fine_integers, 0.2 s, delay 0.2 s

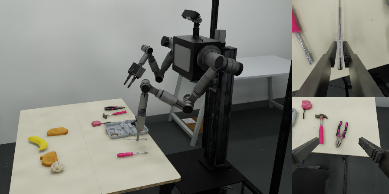R 340 -398 183, 61 4 -79, 6 -100 0, 75. L 455 203 52, 14 -5 -99, -35 -94 0, 11. Camera 939 1679 872, -32 -88 -34, -94 34 0
33985,-39809,18253,-29523,-901,-9987,7546,45536,20255,5185,30563,-5523,2277,1144

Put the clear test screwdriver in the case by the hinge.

33987,-39814,18257,-29513,-889,-9980,7587,46706,14431,5926,29100,-9899,2535,0
